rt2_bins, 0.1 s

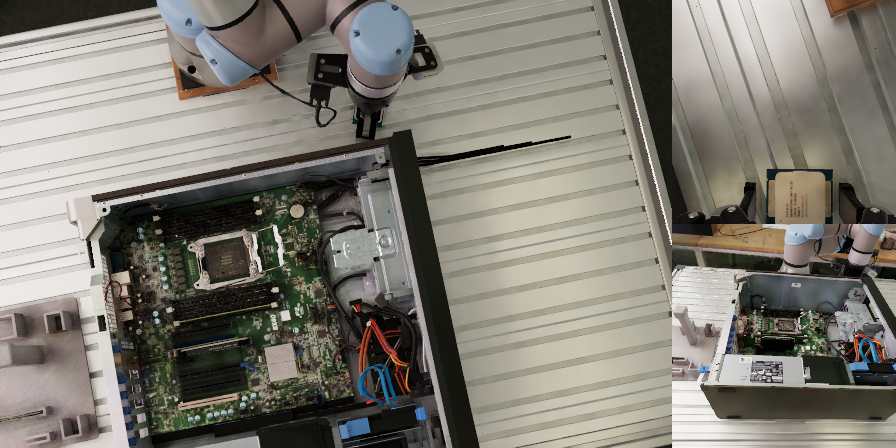R 147 204 12, 0 0 -100, -94 33 0, 66. Camera 502 85 1335, -14 3 -99, 19 98 0

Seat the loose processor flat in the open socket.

0 128 128 128 128 128 128 74
